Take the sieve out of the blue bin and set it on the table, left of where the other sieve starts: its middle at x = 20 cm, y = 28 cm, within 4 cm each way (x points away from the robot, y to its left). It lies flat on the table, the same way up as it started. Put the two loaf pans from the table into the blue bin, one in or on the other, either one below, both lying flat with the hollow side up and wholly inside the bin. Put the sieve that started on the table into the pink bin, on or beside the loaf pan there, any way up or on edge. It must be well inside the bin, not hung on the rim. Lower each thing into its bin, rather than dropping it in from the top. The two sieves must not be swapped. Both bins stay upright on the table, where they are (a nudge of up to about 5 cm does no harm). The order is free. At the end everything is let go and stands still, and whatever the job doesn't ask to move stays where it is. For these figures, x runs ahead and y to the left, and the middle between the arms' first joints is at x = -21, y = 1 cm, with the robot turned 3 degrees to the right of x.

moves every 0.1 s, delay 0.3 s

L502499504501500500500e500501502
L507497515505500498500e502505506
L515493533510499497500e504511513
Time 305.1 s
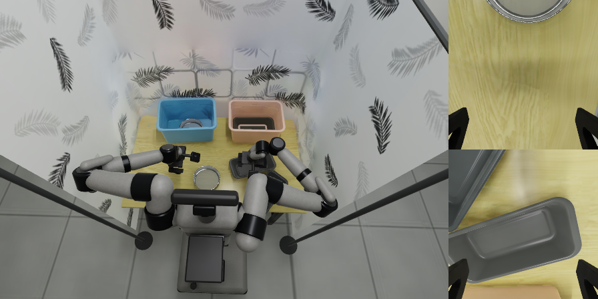C562 R540776373500600500400500506089e597718310 L451775374501600500495500400089e393690325

L522488550515498495500e506518520
L532482559518497492500e510524525
L538474568522494490500e513528528
L541465574524491487500e518533531
L542455576524489484500e522536532
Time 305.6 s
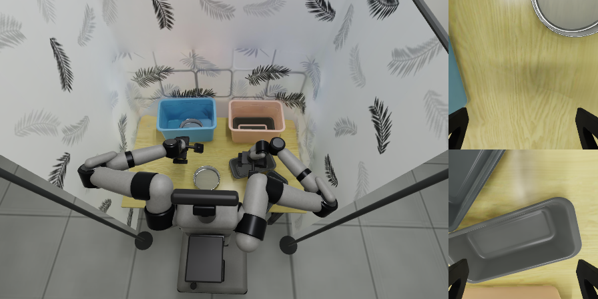C562 R540776373500600500400500506089e597718310 L459769394507598521499521402089e396695332

L537446576524486481500e526539531
L527442571523482479500e531541529
L514443564520478477500e535542526
L497449557516474476500e539541522
L482459549512471474500e542539519
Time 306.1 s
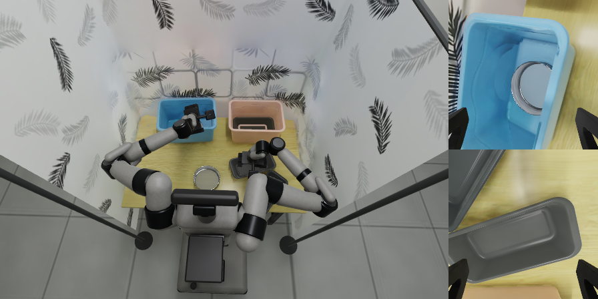C562 R540776373500600500400500506089e597718310 L475746430521577561528555421089e406710345

L469475538506470474500e544537515
L458495527500469474500e545534511
L454515517495469475500e545531507
L456534506491471477500e543527504
L463549496487474478500e541523501
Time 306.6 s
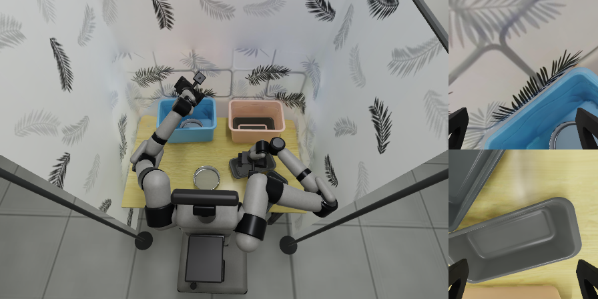C562 R540776373500600500400500506089e597718310 L463721458507552585585541468089e427729354

L470557489485477479500e538519499
L479559484484481482500e535515498
L489556481485486485500e530511497
L496548481487489488500e524508497
L497536484489492491500e517505498
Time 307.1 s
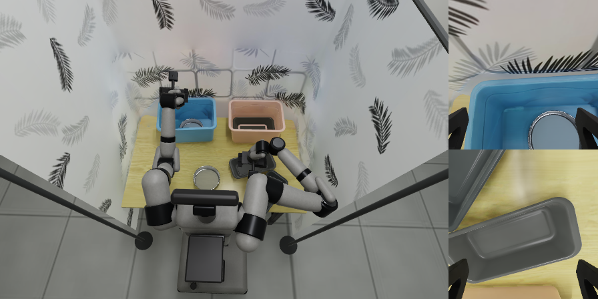C562 R540776373500600500400500506089e597718310 L442740458491568573600508505089e444739355

L501522490493496494500e510502499
L503508496498499498500e505501499
L502502499
hold
hold
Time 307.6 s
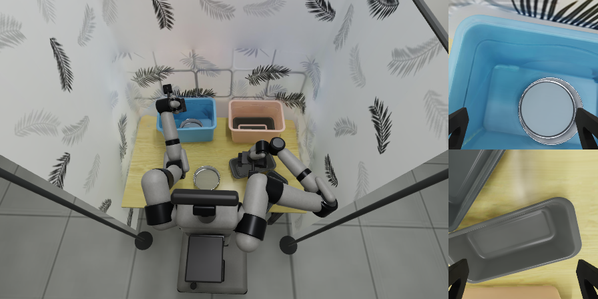C562 R540776373500600500400500506089e597718310 L439758451492581558598495520089e454742354

hold
hold
L501514500496500500460
L501530500491500499460
L500525500492500499460
L498522500493499500481
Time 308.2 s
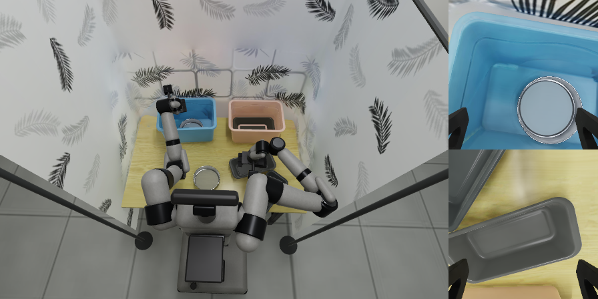C562 R540776373500600500400500506089e597718310 L439759451492582557598496520075e454742354

L499524502493499500500e505490507
L500536501490500500500e506487508
L502525500493500499500
L502522501495500499500
L501520504496500499500
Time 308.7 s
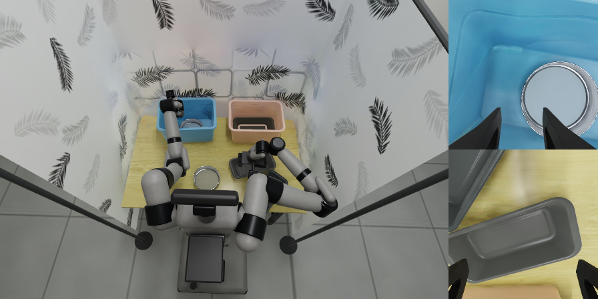C562 R540776373500600500400500506089e597718310 L439777450492590542598499521034e454739356

L501527501494500499500
L499520500496500500500
L499514501e507494503
L498510503e508496502
L502510502
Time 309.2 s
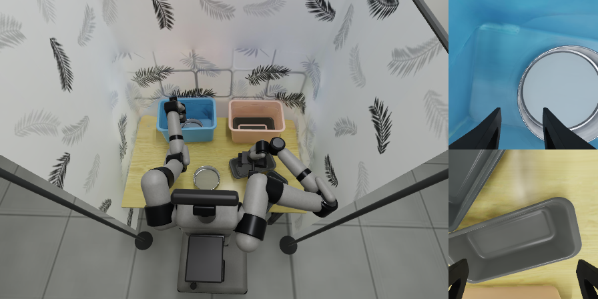C562 R540776373500600500400500506089e597718310 L441790449493594532598500521034e455734358

L507511501
L502509500
L500508499
L500507500
L500508499e504495502
